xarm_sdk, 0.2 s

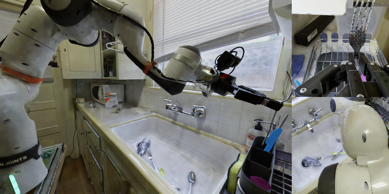R 696 -414 487, 23 -91 -35, -97 -25 1, 12. Camera 240 -533 566, 44 88 -18, 90 -44 0
arm.set_servo_cartesian([696.0, -413.5, 486.6, 178.3, -69.5, -73.7])
arm.set_gripper_position(117)

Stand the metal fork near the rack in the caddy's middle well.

arm.set_servo_cartesian([695.1, -411.0, 477.3, 179.6, -69.1, -75.1])
arm.set_gripper_position(0)
